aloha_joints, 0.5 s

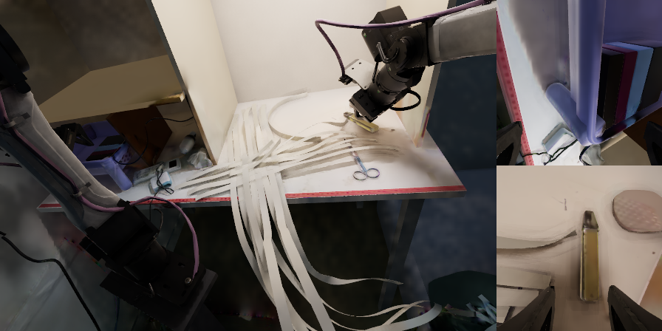R joints 40 147 126 -31 3 -18, 498 63 71, 51 36 -78, 77 -59 23, 40. L joints 81 91 61 -44 29 -31, 130 653 123, 51 16 -84, 80 27 54, 90. Camera -88 1 422, 61 47 -63, 44 -87 -23
[1.417, 1.589, 1.056, -0.765, 0.502, -0.547, 1.00, 0.698, 2.563, 2.207, -0.541, 0.057, -0.314, 0.45]

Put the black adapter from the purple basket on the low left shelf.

[1.422, 1.659, 0.962, -0.606, 0.505, -0.520, 1.00, 0.698, 2.563, 2.207, -0.541, 0.057, -0.314, 0.44]
